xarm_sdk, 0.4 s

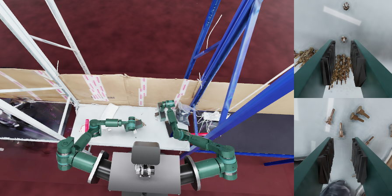R 479 -115 49, 5 1 -100, 97 22 5, 23. L 326 119 68, 0 -1 -100, -34 94 -1, 19. Camera -93 -2 1517, 46 1 -89, 5 -100 1
right.set_servo_cartesian([479.2, -114.7, 48.9, 177.0, 0.3, 102.6])
right.set_gripper_position(247)
left.set_servo_cartesian([325.9, 119.2, 68.4, -179.5, 0.0, -160.1])
left.set_gripper_position(206)

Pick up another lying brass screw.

right.set_servo_cartesian([479.7, -112.9, 33.6, 177.1, 0.2, 103.1])
right.set_gripper_position(249)
left.set_servo_cartesian([324.6, 121.6, 65.1, -179.6, -0.1, -159.9])
